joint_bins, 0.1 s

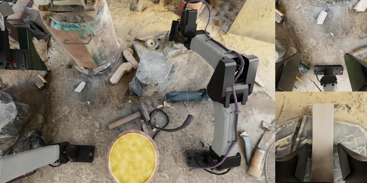R joints 11 144 120 -11 14 10, 654 -208 71, 83 -7 -55, -8 -100 0, 58. L joints 10 85 109 -86 5 10, 280 351 309, 47 -1 -88, -1 -100 0, 87. Camera 93 2 608, 35 3 -94, 3 -100 -2

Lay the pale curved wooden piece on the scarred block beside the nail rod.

129 119 124 122 128 128 169 128 128 128 128 128 128 255
